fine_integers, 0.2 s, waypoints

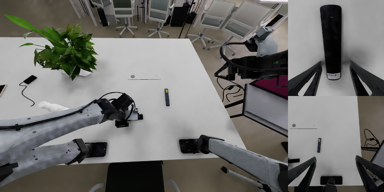R 275 -349 317, 49 1 -87, 3 -100 0, 98. L 164 108 18, 0 -18 -98, -100 -7 1, 67. Camera 61 8 564, 44 -3 -90, -3 -100 2
27531,-34941,31686,-30302,-459,-8006,9820,16399,10763,1777,21990,-20444,1893,6690

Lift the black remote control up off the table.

27528,-34939,31686,-30302,-460,-8005,9820,16665,10661,1700,22001,-20380,2110,6620
